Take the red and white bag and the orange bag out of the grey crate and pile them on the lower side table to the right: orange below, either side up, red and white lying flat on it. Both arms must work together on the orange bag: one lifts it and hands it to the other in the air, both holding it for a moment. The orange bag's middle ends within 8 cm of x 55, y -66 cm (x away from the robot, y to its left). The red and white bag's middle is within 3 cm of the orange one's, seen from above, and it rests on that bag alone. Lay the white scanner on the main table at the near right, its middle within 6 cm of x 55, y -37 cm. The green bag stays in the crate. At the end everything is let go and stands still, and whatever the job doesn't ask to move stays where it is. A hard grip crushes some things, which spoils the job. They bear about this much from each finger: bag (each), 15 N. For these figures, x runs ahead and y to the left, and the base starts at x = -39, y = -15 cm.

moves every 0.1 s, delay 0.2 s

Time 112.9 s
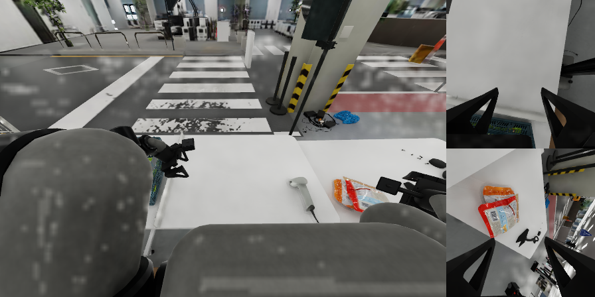C545 R652614310535570562534429561089e570611225 L465620338548587510519501402079e411533260

hold
hold
hold
hold
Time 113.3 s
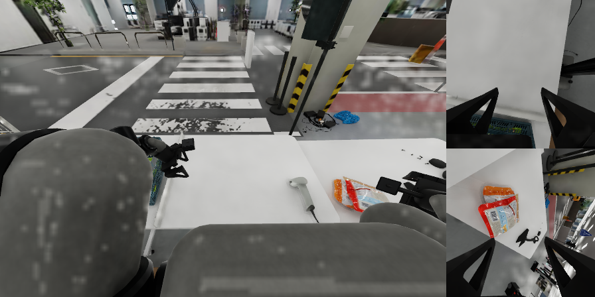C545 R652614310535570562534429561089e570611225 L465620338548587510519501402079e411533260

hold
hold
hold
hold
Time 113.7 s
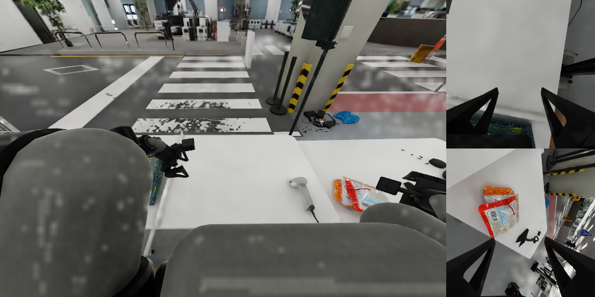C545 R652614310535570562534429561089e570611225 L465620338548587510519501402079e411533260

done
